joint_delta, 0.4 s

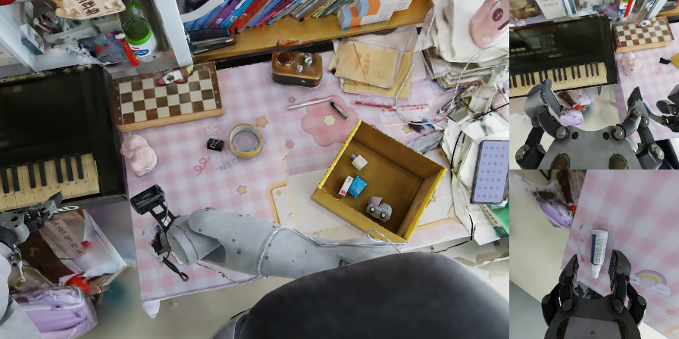R joints -42 -104 18 -60 -34 37 52, 355 231 52, 20 41 -89, 43 -85 -30, 59. L joints 85 -67 -122 -108 52 -28 -64, 458 458 239, 80 -10 -59, -14 -99 -2, 121. Camera 191 51 1032, 28 -6 -96, -20 -98 0

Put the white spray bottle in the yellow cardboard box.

R486483503559504467470458
